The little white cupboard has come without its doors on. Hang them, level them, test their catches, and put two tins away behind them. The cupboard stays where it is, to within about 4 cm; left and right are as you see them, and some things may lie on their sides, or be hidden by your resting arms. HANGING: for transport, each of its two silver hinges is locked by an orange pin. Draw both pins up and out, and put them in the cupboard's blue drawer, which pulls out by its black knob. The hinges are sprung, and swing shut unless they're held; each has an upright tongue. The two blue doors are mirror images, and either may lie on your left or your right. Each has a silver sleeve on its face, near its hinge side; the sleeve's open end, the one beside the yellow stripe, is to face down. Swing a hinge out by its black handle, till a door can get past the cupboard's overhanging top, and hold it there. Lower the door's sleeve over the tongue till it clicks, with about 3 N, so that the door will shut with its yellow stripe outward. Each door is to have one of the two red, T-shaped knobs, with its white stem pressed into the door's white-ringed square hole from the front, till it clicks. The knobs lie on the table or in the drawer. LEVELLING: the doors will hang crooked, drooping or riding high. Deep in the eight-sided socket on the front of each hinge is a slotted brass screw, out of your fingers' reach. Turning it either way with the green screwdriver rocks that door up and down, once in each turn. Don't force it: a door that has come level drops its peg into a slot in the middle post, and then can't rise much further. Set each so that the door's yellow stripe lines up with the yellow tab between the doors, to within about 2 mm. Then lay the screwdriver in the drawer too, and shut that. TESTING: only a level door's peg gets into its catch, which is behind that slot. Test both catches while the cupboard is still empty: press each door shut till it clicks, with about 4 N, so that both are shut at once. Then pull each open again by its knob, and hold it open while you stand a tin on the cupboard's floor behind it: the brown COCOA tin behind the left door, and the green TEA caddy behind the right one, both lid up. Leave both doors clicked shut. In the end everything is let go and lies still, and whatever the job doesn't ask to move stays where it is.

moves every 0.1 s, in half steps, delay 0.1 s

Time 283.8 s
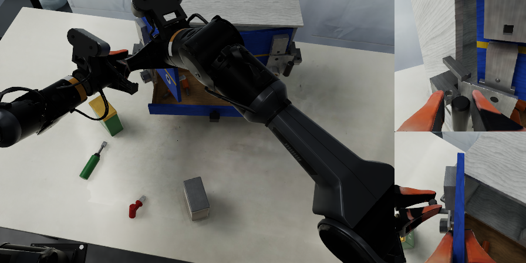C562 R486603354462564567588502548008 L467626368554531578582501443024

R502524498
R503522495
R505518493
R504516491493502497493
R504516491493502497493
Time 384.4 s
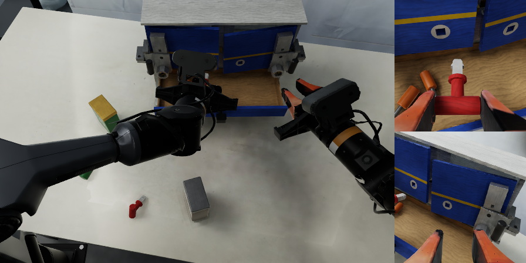C562 R548614336457524587588490546029 L508634353516561577599495484039

R491524483488492523500 L482494538506486499490
R496518491492496512500 L480490522505492503490
R499516496495500507500 L480490514505494505490
R504514499494502503500 L481492509503494506490
R504512501 L481492508503496506490
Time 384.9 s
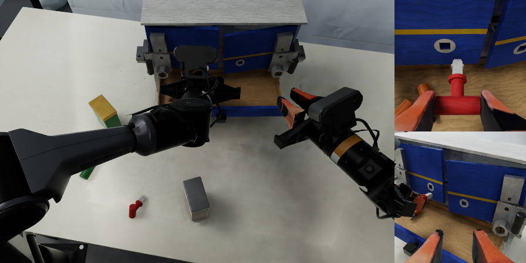C562 R547616334452523585587499550029 L509634357514560579599493488039

R504512501 L481492508503496506490
R504512501 L481494508503496506490
R504510501 L483494507503496504490
R504510501 L487494504
R502506502 L492496501
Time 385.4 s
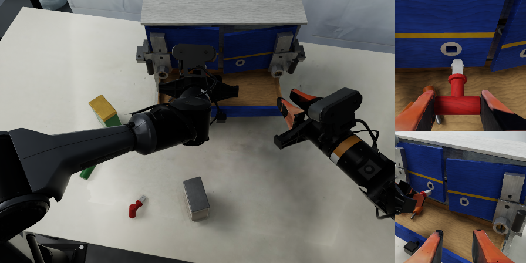C562 R547617334452524585587500549029 L507634358511560580599495490039

R502504500 L496496501
L498498498
hold
hold
hold
